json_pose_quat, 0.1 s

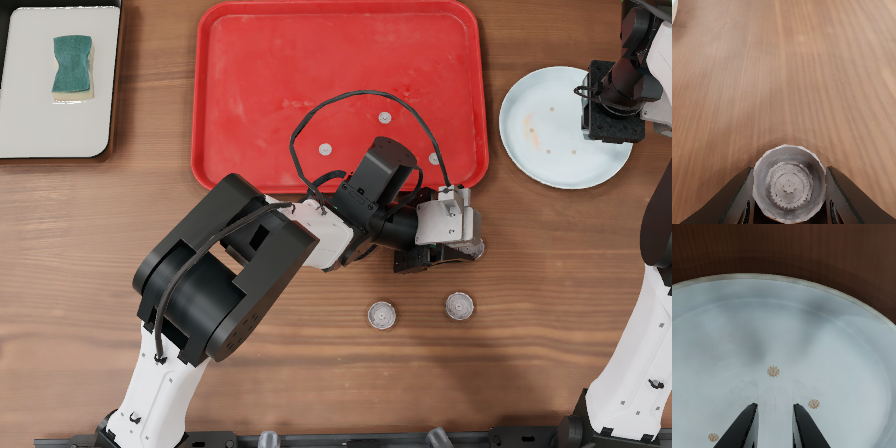R 419 -320 40, 1 1 -100, -99 12 -1, 17. L 267 -142 13, -10 -86 -50, -99 10 1, 35. Camera 17 29 913, 30 0 -95, -2 -100 0
{"right": {"position": [0.419, -0.320, 0.040], "rotation": [0.008, -0.664, 0.748, 0.000], "gripper": 0.017}, "left": {"position": [0.267, -0.142, 0.013], "rotation": [0.376, 0.582, -0.641, 0.331], "gripper": 0.035}}

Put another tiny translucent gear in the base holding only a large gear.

{"right": {"position": [0.420, -0.329, 0.036], "rotation": [0.004, -0.664, 0.748, -0.002], "gripper": 0.016}, "left": {"rotation": [0.376, 0.581, -0.641, 0.331], "gripper": 0.030}}
